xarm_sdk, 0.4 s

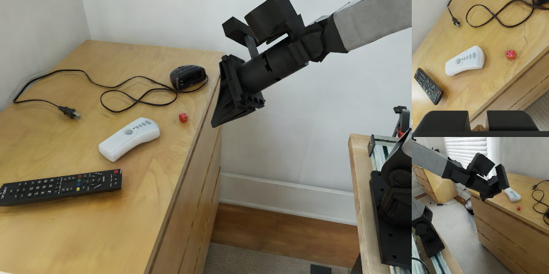R 336 -67 89, 77 1 -64, -46 -70 -55, 0. Camera 224 441 476, 20 -75 -63, -97 -25 0
arm.set_servo_cartesian([336.4, -66.9, 88.8, -139.5, -32.3, -57.6])
arm.set_gripper_position(0)

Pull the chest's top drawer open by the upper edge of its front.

arm.set_servo_cartesian([343.0, -86.8, 21.8, -129.1, -17.7, -73.1])
